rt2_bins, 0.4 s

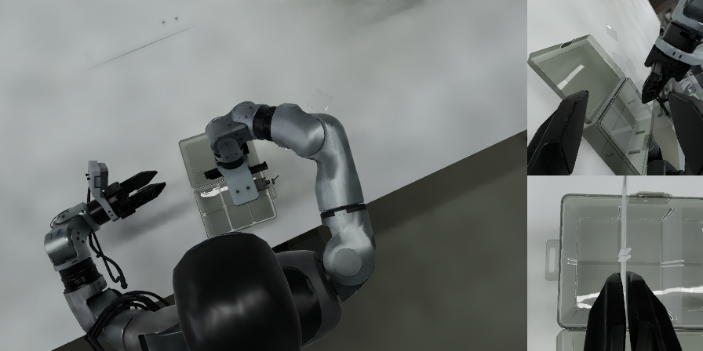R 182 -31 79, -53 5 -84, 7 100 1, 2. L 263 118 138, 15 -97 -21, -61 -26 75, 58. Camera 117 -45 864, 10 -5 -99, -39 -92 1

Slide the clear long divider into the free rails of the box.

0 128 128 123 128 128 128 255 128 128 128 128 128 128 75
